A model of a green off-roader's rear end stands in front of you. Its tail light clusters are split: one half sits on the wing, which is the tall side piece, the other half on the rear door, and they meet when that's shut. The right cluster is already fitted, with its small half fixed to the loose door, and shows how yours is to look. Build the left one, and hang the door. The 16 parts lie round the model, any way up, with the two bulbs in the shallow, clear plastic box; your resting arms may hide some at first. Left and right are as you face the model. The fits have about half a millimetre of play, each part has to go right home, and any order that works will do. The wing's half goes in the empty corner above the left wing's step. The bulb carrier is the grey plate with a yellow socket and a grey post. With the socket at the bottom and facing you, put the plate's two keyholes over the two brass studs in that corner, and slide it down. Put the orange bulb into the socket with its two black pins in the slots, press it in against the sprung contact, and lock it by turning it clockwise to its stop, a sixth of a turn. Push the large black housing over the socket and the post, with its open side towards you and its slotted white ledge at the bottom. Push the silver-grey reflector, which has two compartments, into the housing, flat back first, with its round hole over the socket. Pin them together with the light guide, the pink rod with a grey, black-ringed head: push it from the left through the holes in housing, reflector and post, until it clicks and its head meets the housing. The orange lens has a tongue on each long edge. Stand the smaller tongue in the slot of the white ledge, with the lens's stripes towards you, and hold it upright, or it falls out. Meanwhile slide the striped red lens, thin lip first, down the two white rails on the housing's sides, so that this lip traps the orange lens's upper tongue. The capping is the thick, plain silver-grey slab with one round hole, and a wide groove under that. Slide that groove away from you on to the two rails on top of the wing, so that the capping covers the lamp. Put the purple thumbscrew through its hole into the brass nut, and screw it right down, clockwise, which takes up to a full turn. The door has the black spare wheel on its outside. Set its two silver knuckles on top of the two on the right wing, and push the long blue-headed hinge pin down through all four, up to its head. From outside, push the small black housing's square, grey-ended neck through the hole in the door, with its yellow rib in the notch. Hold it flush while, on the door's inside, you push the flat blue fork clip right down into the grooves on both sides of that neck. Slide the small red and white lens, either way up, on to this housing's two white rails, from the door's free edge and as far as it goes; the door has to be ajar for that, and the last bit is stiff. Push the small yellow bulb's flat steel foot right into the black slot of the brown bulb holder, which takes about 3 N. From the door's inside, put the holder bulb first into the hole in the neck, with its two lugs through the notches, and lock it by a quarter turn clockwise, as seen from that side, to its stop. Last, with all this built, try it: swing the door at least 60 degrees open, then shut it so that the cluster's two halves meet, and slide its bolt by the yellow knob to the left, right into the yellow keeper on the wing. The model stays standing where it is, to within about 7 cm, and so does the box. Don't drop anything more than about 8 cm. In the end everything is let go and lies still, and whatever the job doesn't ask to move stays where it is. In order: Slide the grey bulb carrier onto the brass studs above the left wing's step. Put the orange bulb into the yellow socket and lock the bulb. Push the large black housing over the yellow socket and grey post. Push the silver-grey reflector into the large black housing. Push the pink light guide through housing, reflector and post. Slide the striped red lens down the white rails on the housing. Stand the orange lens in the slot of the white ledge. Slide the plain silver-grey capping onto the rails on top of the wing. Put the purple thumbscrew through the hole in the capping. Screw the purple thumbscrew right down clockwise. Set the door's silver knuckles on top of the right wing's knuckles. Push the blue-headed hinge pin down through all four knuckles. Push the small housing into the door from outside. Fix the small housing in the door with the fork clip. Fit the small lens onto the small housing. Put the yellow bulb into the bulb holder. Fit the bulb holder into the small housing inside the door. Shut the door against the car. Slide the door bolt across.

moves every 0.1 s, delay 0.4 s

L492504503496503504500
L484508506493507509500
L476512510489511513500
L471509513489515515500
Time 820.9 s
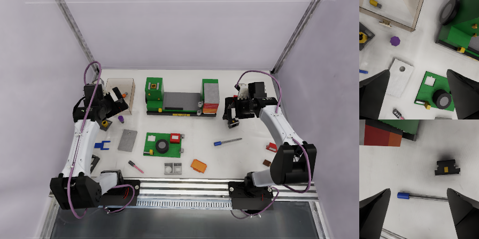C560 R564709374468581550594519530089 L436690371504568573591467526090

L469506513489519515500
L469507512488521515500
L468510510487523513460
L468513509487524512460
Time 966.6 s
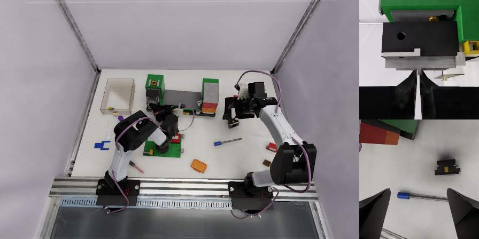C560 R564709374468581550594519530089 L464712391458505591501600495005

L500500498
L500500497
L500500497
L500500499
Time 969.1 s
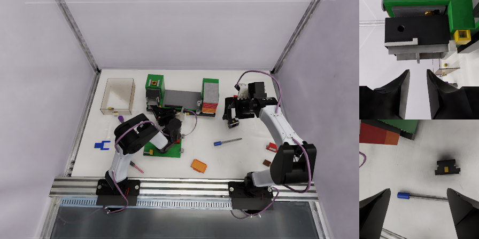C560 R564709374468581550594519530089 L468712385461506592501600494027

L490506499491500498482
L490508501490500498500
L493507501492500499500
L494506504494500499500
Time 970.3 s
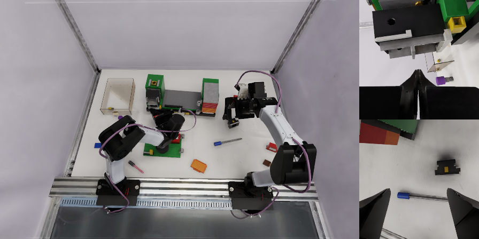C560 R564709374468581550594519530089 L465713384461521590506598480000

L501494503
L500495502
L500497501
hold
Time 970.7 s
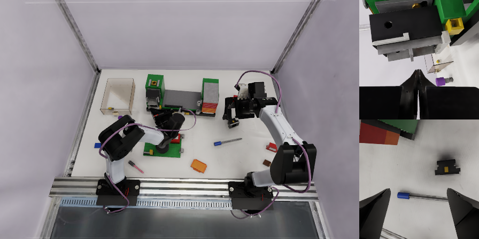C560 R564709374468581550594519530089 L465714385462522590505597478000

hold
hold
hold
L500501504
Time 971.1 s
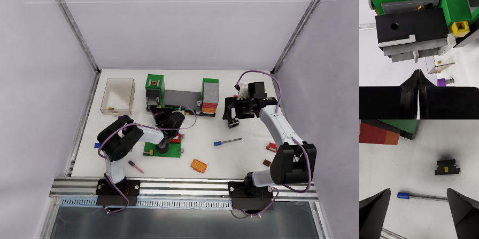C560 R564709374468581550594519530089 L465712385462522590507598479000

L501501508
L501501512501499500500
L502502514
L502505513
L502509512499501503500
L502510510498501504500
L503510510498501503500
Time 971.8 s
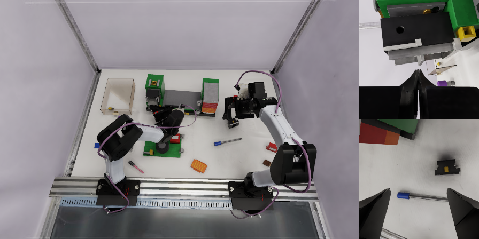C560 R564709374468581550594519530089 L465711388461521590509598481000

L504509511499501503500
L503508511499501503500
L502510507499501503500
L502510504498501503500
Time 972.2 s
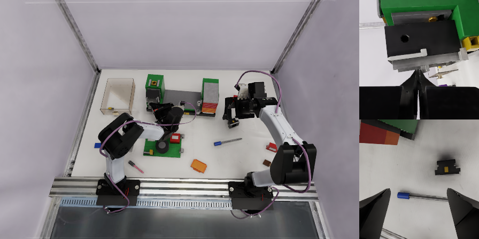C560 R564709374468581550594519530089 L465710391461521590510598482000

L503509503498501503500
L503509502498501503500
L503510502498501503500
L502510501498501503500
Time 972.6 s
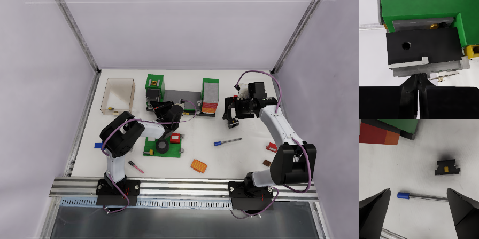C560 R564709374468581550594519530089 L465710393461520590510598482000

L502509501498501503500
L502508501498501502500
L501508500
L501508500498501502500
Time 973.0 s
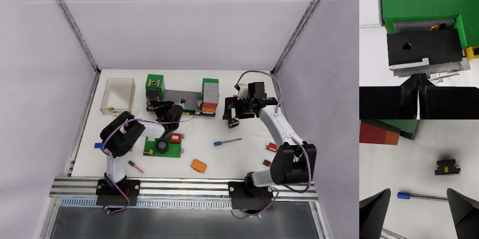C560 R564709374468581550594519530089 L465710393460520590509598482000

L501508500497502502500
L501508500497502501500
L501508500497502501500
L501508500497502501500
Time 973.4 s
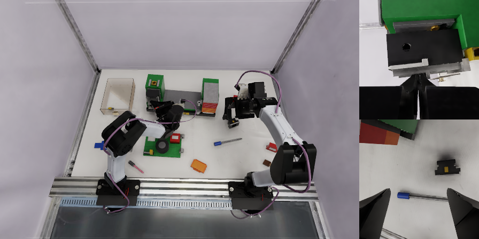C560 R564709374468581550594519530089 L465710394459519589509598484000

L501508500497502501500
L501508500497502501500
L501508500497502501500
L500503493499501501500
L498499486500500500500
L498500480
L496501475
L495500476500501495500
L494500478501502490500
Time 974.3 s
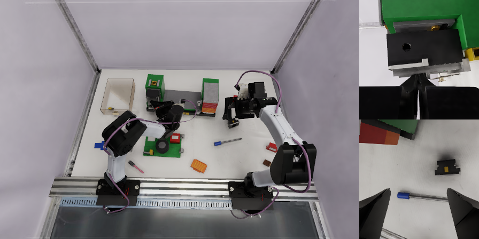C560 R564709374468581550594519530089 L465710393459518589509598484000

L491500483502503483500
L490500489502503479500
L491500493502503475500
L492495496504502472500
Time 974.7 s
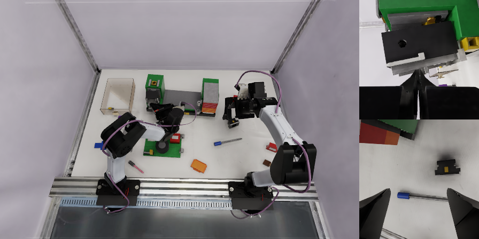C560 R564709374468581550594519530089 L465711389461519590510598483000

L492489498505500469500
L492488498506500468500
L494489498505500468500
L495490496504500469500
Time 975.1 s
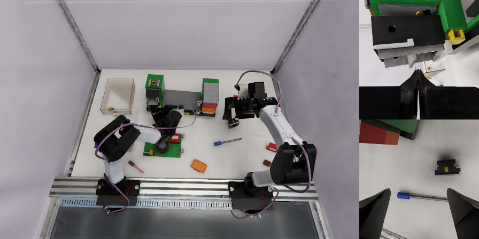C560 R564709374468581550594519530089 L465716387471528591525594479000

L496490496503499469500
L497489496503499468500
L498489494503499468500
L498489493502498468500
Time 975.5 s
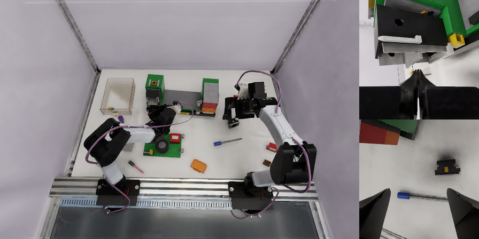C560 R564709374468581550594519530089 L464716388480534592546586479000

L499489492501498469500
L501488493501498469500
L501488492501497469500
L501488491500497469500
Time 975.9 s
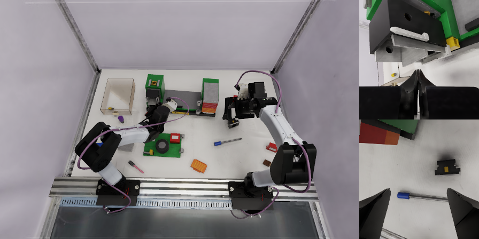C560 R564709374468581550594519530089 L465717387492540591569568476000

L502487491499497469500
L502486491499497469500
L503486491499497470500
L504486491498497471500
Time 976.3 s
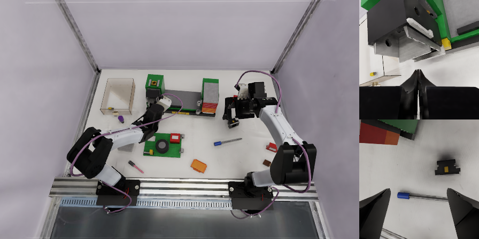C560 R564709374468581550594519530089 L467717385502545589585547474000

L504486495498497473500
L504485499498497475500
L503484504501497482500
L503483508503497488500
